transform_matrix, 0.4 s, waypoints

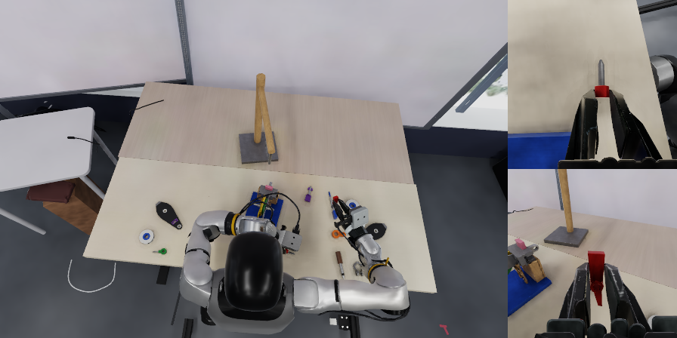R 291 -253 173, 89 42 -17, 43 -91 -1, 13. L 159 -101 52, -13 -49 -86, -97 25 1, 12. Camera -91 8 1041, 49 1 -87, 7 -100 2
right matrix: 0.159 0.425 0.891 0.291 0.065 -0.905 0.420 -0.253 0.985 -0.009 -0.171 0.173; gripper: 0.013
left matrix: -0.208 -0.969 -0.132 0.159 -0.835 0.246 -0.493 -0.101 0.510 0.008 -0.860 0.052; gripper: 0.012

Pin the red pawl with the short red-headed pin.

right matrix: 0.135 0.465 0.875 0.289 0.042 -0.885 0.464 -0.241 0.990 -0.026 -0.139 0.174; gripper: 0.000
left matrix: -0.320 -0.947 0.021 0.177 -0.792 0.256 -0.554 -0.049 0.519 -0.194 -0.832 0.183; gripper: 0.000
